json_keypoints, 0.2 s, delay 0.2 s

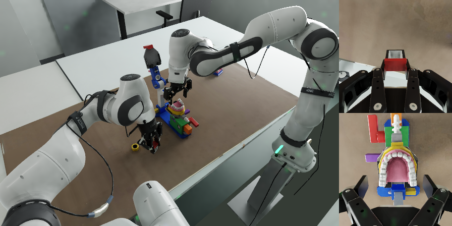R 423 30 190, 1 -2 -100, 2 100 -2, 87. L 291 253 134, -21 -9 -97, 33 -94 2, 37. Camera -175 522 868, 57 -42 -70, -59 -81 0
{"right": {"points": [421.9, 32.0, 309.6, 421.6, -23.5, 190.5, 424.2, 83.6, 188.8]}, "left": {"points": [317.0, 264.4, 250.6, 300.9, 226.4, 134.5, 281.9, 279.7, 133.4]}}

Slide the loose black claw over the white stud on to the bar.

{"right": {"points": [424.9, 22.5, 342.2, 421.8, -31.4, 222.3, 433.4, 75.6, 222.2]}, "left": {"points": [288.8, 207.0, 256.5, 262.5, 188.8, 140.4, 257.0, 208.1, 140.3]}}
